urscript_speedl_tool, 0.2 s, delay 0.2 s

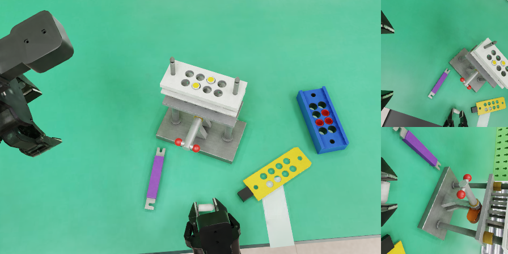R 31 793 244, -15 48 87, 98 -6 20, 31. L -208 518 287, 24 93 28, 45 15 -88, 73. Camera 831, 0 88 47, 100 0 0

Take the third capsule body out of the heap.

speedl(in_tool([0.003, -0.001, 0.003, 0.00, 0.00, 0.00]), a=5) # right
rq_move(255) # right
speedl(in_tool([0.000, 0.000, 0.000, 0.00, 0.00, 0.00]), a=5) # left
rq_move(80) # left
